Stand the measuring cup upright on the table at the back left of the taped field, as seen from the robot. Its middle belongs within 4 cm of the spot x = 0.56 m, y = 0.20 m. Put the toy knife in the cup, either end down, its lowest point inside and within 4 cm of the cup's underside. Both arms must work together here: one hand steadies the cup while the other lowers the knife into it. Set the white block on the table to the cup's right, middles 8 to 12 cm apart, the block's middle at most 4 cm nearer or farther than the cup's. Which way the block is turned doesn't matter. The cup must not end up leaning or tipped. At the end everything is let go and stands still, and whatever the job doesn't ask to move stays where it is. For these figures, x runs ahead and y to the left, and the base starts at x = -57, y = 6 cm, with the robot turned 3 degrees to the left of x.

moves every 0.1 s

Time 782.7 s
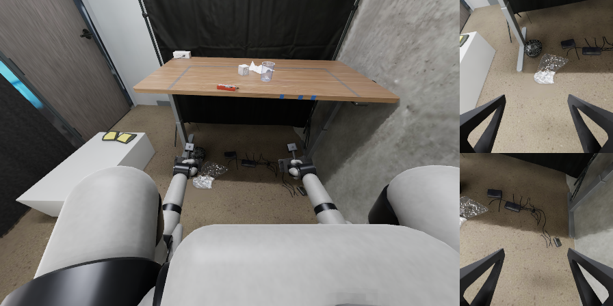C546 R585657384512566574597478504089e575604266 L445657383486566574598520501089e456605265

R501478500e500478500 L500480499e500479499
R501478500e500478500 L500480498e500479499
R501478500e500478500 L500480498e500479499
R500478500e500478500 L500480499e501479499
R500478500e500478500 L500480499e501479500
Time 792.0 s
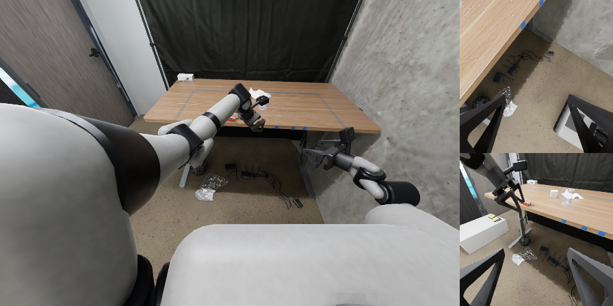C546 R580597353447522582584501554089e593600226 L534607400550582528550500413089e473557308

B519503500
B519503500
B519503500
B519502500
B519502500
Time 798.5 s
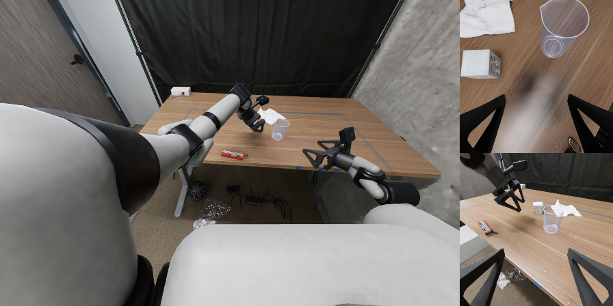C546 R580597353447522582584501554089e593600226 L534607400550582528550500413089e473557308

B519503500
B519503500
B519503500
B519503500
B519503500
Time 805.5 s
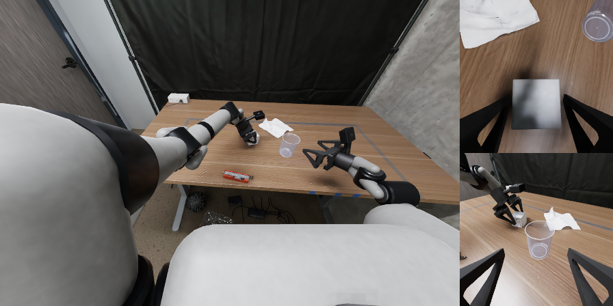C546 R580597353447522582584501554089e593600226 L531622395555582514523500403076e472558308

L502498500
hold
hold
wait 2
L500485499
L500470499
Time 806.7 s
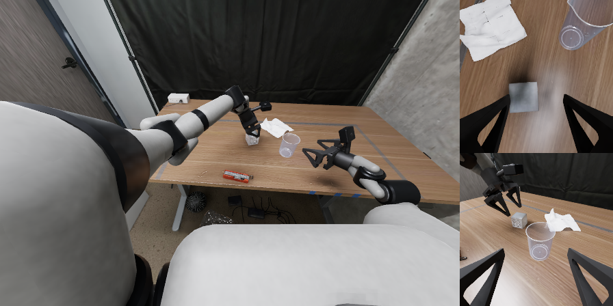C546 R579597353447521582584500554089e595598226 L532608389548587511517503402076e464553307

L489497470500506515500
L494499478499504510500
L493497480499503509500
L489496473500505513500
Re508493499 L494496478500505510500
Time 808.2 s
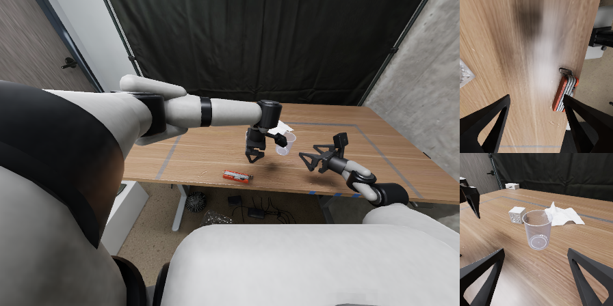C546 R579604355447522582584504554089e599595226 L523610351494600503488503401076e460534305

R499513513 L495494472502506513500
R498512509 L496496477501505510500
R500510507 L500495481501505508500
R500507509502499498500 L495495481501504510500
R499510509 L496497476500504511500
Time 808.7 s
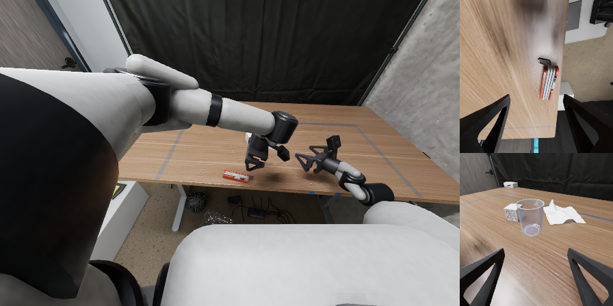C546 R579611359447521582584502554089e600596230 L520609340475597506479501402076e465527305

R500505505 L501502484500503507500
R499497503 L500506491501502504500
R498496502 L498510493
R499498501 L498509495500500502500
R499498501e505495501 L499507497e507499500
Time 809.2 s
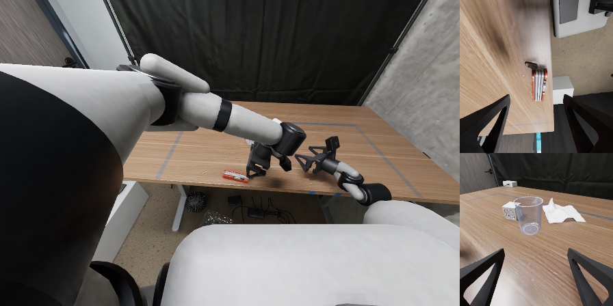C546 R579611360447521582584501554089e600596231 L520612335469595506475499403076e469526305

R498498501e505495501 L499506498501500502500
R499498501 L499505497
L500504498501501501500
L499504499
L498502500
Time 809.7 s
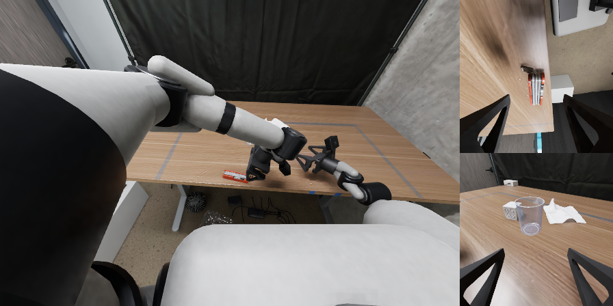C546 R578611360447522582584500555089e601595231 L520615333468594507474498403076e471527305

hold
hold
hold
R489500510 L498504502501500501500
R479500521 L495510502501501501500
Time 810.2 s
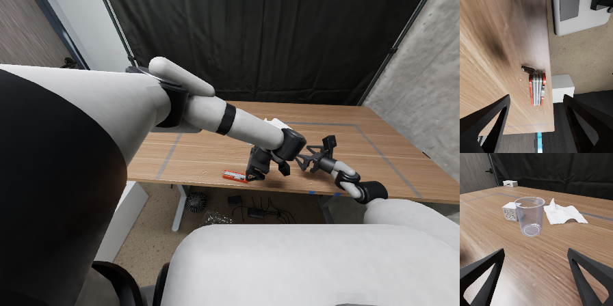C546 R575612362446521582584502555089e601595233 L519616334467594508474499403076e471528305

R483498518 L497509501
R487494520 L496509500501501500494
R483499523 L495510502501501500494
R480499519 L496510500
R486498523 L496509501
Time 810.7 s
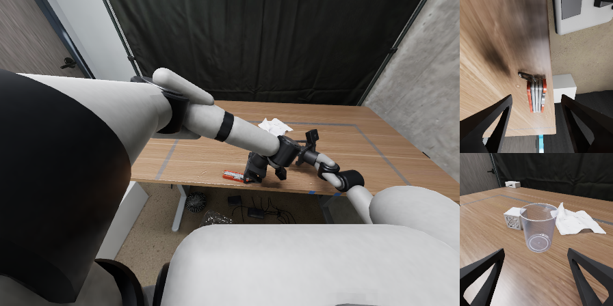C546 R565612372446521581583501555089e600596244 L518621334467594509473500404070e471531306

R486501528 L496510503501501500500
R485501521 L496508501e502500500
R488499523 L496507501e502499500
R487502528 L497505501
R487501521 L500503501
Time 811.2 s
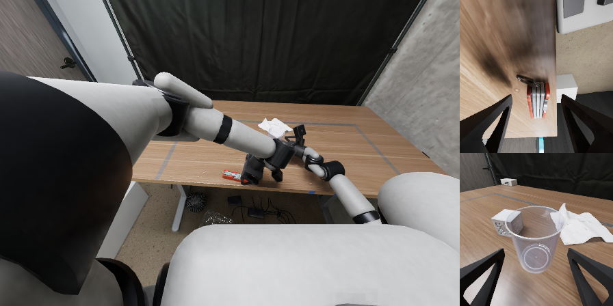C546 R558616383446523581583501555089e596597255 L516625335466594510473500404070e470532306

R490497516 L499504500
R493499516 L499505501
R493499512500501500494 L499503501500501500494
R495497505501501501494 L500501500500501500494
R500498502501501500488 L501500500500501500488
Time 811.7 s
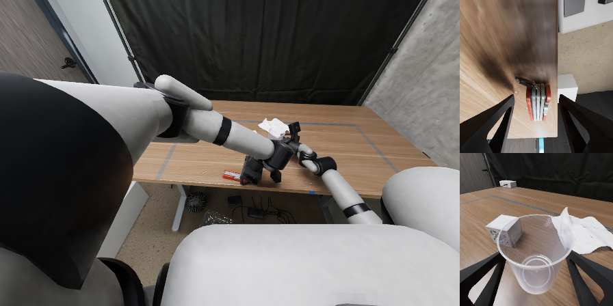C546 R556616388447522582584501554081e593597260 L515626335466594510473500404062e470533306

R500499501500500500488 L501500500500501500488
R500499500500500499488 L501500500500501500488
R500499500500500499488 L501499500500500500488
R500499500501500500488 L500499501500500500488
R500499500500500500488 L500499500500500500488
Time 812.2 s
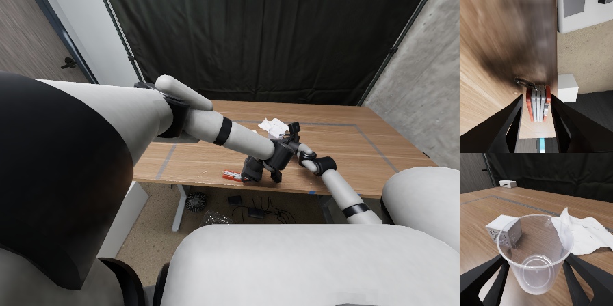C546 R556615388447521582584501554070e593597260 L516626335466594510472500404036e470533306

R499499500500500500494 L500499500500500500488
R500499500500500500494 L500499500500500500488
R500500500500500500494 L500499500500500500488
R500500500500500500504 L500499500500500500494
L500499500500500500494
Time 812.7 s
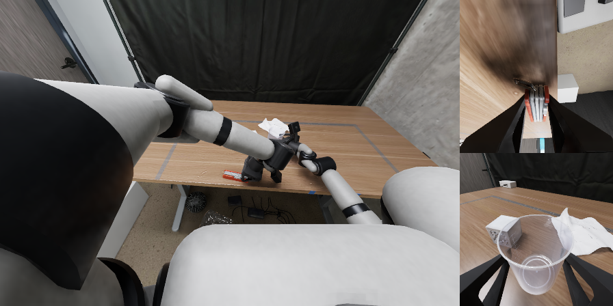C546 R556615388447521582584501554070e593597261 L516626335466594510472500404030e470533306

R500490500 L500490500500500500494
R500481500 L500481500500500500504
R501474500 L500476499
R503474501 L499475499
R503484501 L498484499
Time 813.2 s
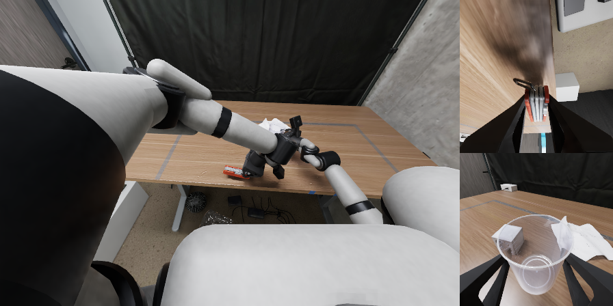C546 R555608388447521582584501554070e594597261 L516618335466594512471501404030e470527305

R502492500 L498493499
R502499500 L498499498
R502499500 L499499497
L499499497
L499500497
L500499498
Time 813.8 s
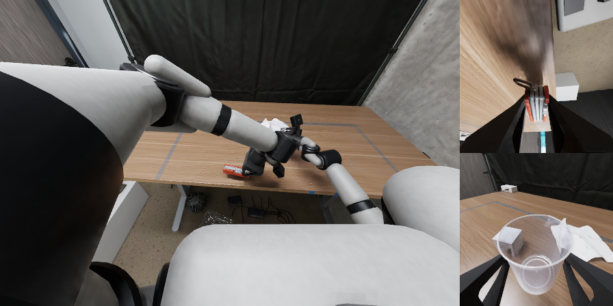C546 R555607388447521582584501554070e594596261 L516618335466593511471501404030e469526305

hold
hold
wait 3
R493491501500501500500 L494492505499499495500
R487482502500502500500 L488486510499498490500
R474474505501503501500 L479480517500496487500
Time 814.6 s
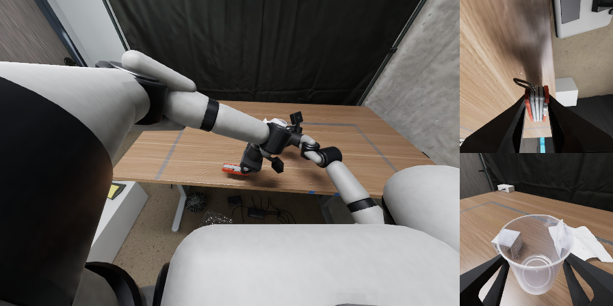C546 R555604388449523583585500552070e595596262 L515615336473596508472500404030e464525304

R466475506501504501500 L476479519500495485500
R460483506501505501500 L477478519500496484500
R462487507501506500500 L475480518499496485500
R475493505501504501500 L483489510499497491500
R474493505501503501500 L484488512500497491500
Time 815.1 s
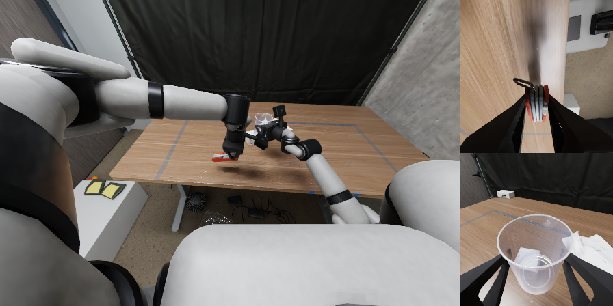C546 R538598390455522587589502545070e587598268 L504604345496600507480506402030e443521295

R471496507501506499500 L487484512499498487500
R471496505501503500500 L485486513500497490500
R472497505501503501500 L482487513500496491500
R472497508501506500500e465508509 L485484513499497487500
R471497504500504501500e466509506 L486487512500497490500
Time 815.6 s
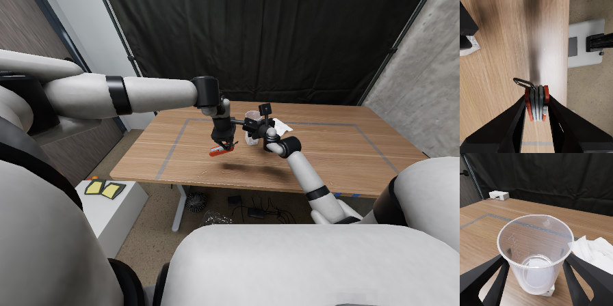C546 R525597394464522591593500536070e575600273 L499595350518598505485508401030e431521287

R469494504501504502500 L482488512500497491500
R469499506500506500500 L484485512499497487500
R472500503 L484488512500497491500
R471495504501503501500e461505501 L480487513499496490500
R472496508502506500500e452504501 L484483513498497486500
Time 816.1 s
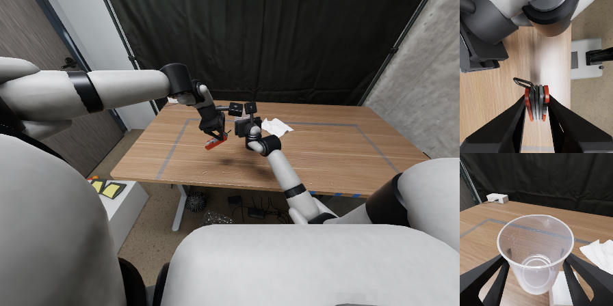C546 R514596397473521594596499528070e561602276 L493587356537593505490509401030e425521281

R466509505500504502500 L479480520499495484500
R472521501499502501500 L479483520498495485500
R487523501e476504491 L487487519497496484500
R493523501e476505488 L492489520498496484500
R494524500 L500491522498497484500
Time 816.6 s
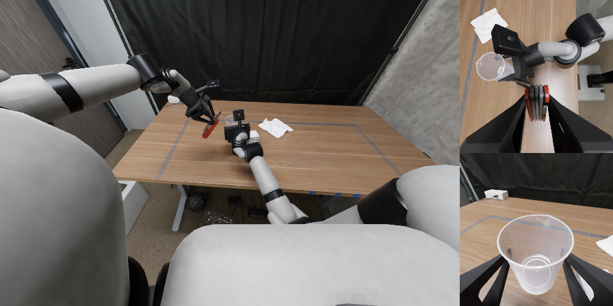C546 R505606397476522595597499525070e548603274 L486577365559580507499509400030e422524279

R495523500 L504493524498497484500
R496517499 L514497526498497483500
R497512499e485502492 L519499526498497483500
R496507500e482502492 L523502527498498484500
R495505499 L526502528498498484500
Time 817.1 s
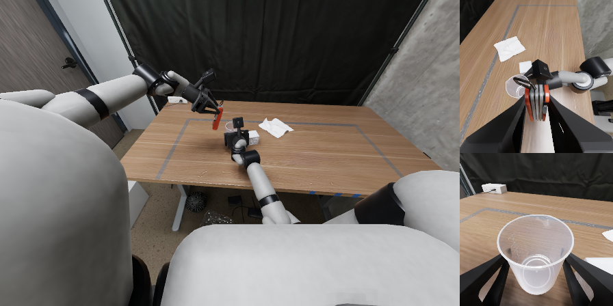C546 R505615397477523595597499524070e544604271 L490574379579561510507506400030e426534287

R495501500 L520502518499499489500
R498500500 L519502514499499491500
R498499500e489500496 L516500517499499490500
R497498500e487500495 L516500519499498490500e516520514
R497499499 L515503510499500493500
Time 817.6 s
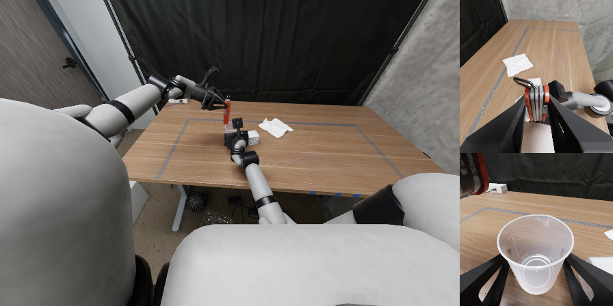C546 R504615398476522595597500524070e540604270 L499573389589544512511503401030e433543295

R497499499 L512505508499500495500
R498499499 L507504509499499496500
L507502509500499496500
Re490499496 L508502507500499496500
Re490499496 L507502506500500497500
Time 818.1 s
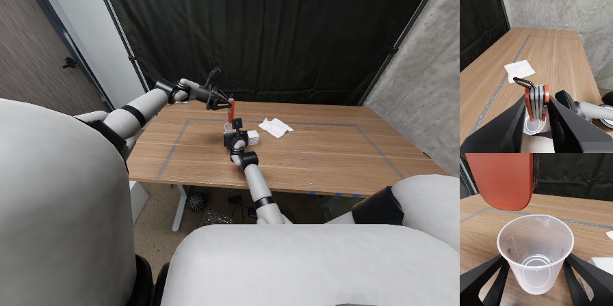C546 R503615397476522594597500525070e539604269 L502574393592538512513501401030e438547298

L506502506500499497500
L506501506500499497500
L506501506
L504502504
L502502502
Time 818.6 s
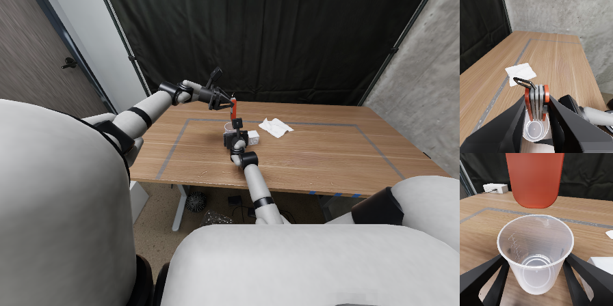C546 R504615397476522594597500525070e538604269 L504574395593535513514500401030e440549299

hold
hold
hold
hold
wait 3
R500500500 L498511503
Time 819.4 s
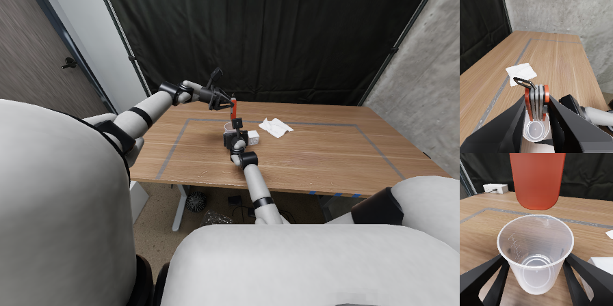C546 R503615397476522594597500525070e538604269 L504575396593535513514501401030e441549300

L497522507
R500501500 L499533504
R499502500 L503537500
L503533498
L502528499
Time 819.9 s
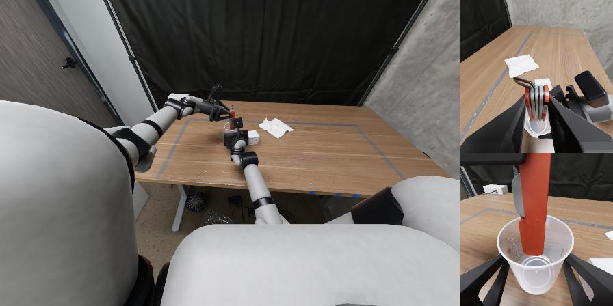C546 R504615397476522595597500525070e537604269 L503591397593535514514501401030e446555302

Re494499498 L501522500
Re493499497 L502511500
L503509499
L501509500
L501510500
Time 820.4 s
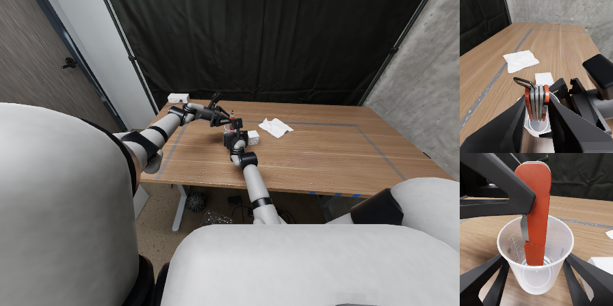C546 R504615397476522595597500525070e536604268 L503597398593535514514501401030e449558302

L501510499
L502508499
L501503500
L501504500
L500505500
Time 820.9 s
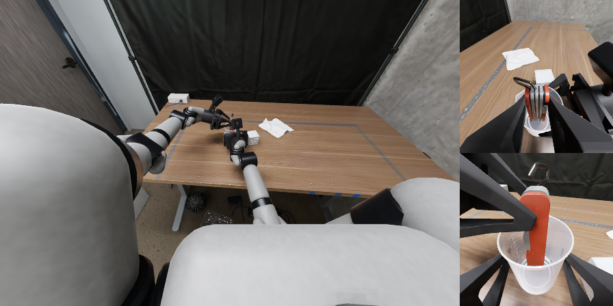C546 R503615397476522595597500525070e536604268 L503601397593535514514501401030e451559303

L500507500
L501505499
L501502500500500499534
L501499500500500499534
L501499500500500500524
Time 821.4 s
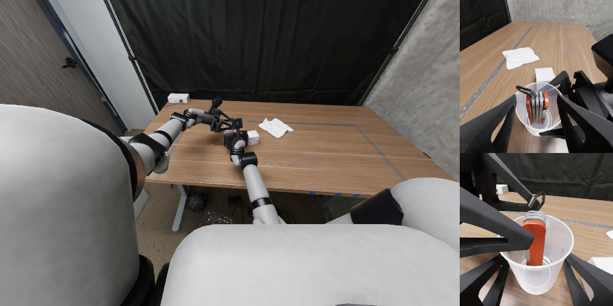C546 R503615397476522595597500525070e536604268 L503602398593534514514501401060e452560303

L501500499499500500505
hold
hold
hold
hold
hold
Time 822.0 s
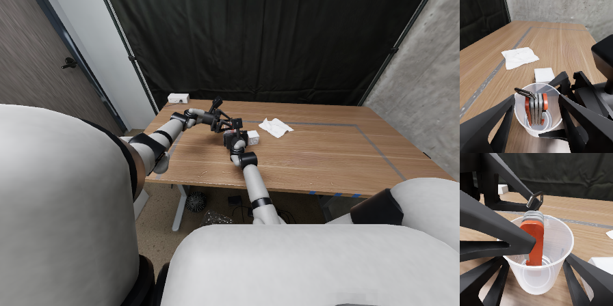C546 R503615397476522595597500525070e536604268 L504602397593534513514500401062e452560303

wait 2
L493495499
L486490498
R501499500500500500521 L475485498
R500499500500500500521 L469483497
R500500500500500500514 L467480497
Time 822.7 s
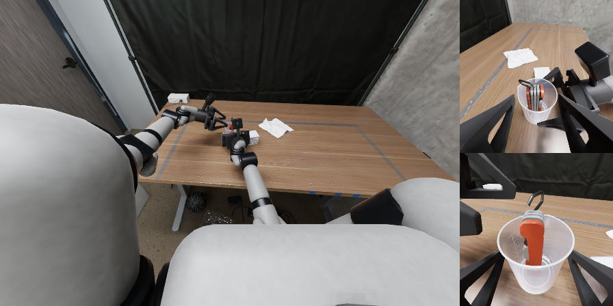C546 R504616397476522595597500525088e536604268 L495597396593533513514499401062e446558301

L468478497
R501494494497500500500 L471479497
R501494494497500500500e502501497 L482488498e491495496
R500489491496500499500 L483489498
R501487485491499497500 L490491498
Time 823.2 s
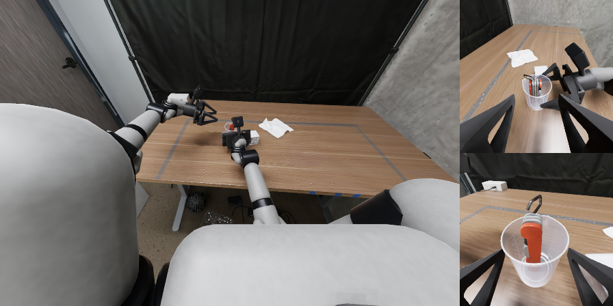C546 R505613395477529593597501524089e536605267 L486590394593534513514500401062e440555298

R503479481489499497500 L493495499
R504474484490500497500 L496497501
R502477487491500497500 L499497501
R502477491493500497500 L499498500
R500482495496499498500
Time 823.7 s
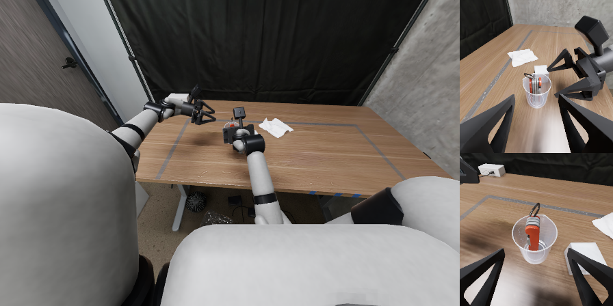C546 R507605387479545586597500524089e536604269 L484589394593534513514500401062e439555298

R500483496497499499500
R499486495497499499500
R498484496498500499500
R498486498498500500500
R499487498498500500500
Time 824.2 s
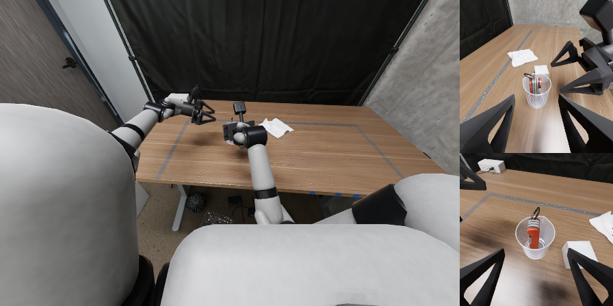C546 R507601385479551583597501524089e536602271 L484589394593534513514500401062e439555298

R500487498499500499500
R499487497499499499500
R498488497499499499500
R498491499
R497494500
